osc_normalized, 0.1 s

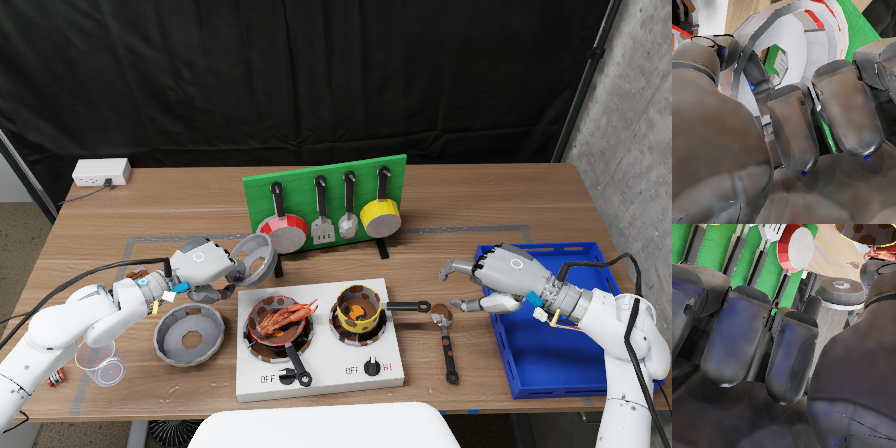R 427 -232 234, 30 54 -79, -76 -36 -54, 35, tips -64 -141 233, -61 -186 234, -30 -144 134, -9 -147 130, 10 -154 122. L 507 182 156, 34 -17 -93, 80 -46 38, 3, tips -54 162 218, -55 174 221, -30 153 127, -9 155 124, 10 161 115. Camera -88 3 1013, 66 -3 -75, -4 -100 0

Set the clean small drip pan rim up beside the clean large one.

[-0.005, -0.011, -0.029, -0.059, -0.034, 0.018, 0.29, 0.000, 0.000, 0.000, 0.000, 0.000, 0.000, 0.000, 0.000, 0.000, 0.000, 0.000, 0.000, 0.000, 0.000, 0.000, 0.058, 0.123, -0.070, 0.132, -0.009, -0.006, 1.00, 0.000, 0.000, 0.000, 0.000, 0.000, 0.000, 0.000, 0.000, 0.000, 0.000, 0.000, 0.000, 0.000, 0.000, 0.000]
